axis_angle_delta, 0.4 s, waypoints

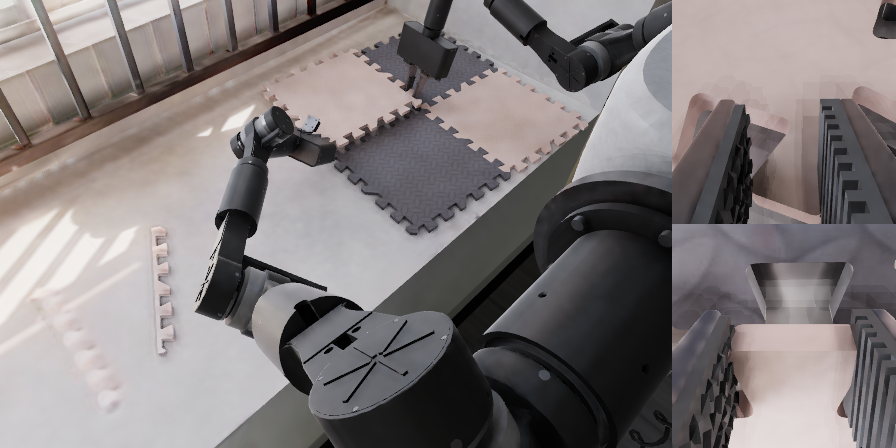R 654 -370 42, 2 24 -97, -100 9 1, 25. L 664 -75 47, 21 -80 -56, -97 -25 0, 15. Camera -9 509 832, 47 -44 -77, -68 -73 0

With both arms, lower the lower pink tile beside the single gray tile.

right position: -0.1 -0.2 -0.6; rotation: 0.52 -0.45 0.73 0.7; gripper: 0.0
left position: -0.2 -0.1 -0.5; rotation: 0.08 -0.03 1.00 0.4; gripper: 0.0
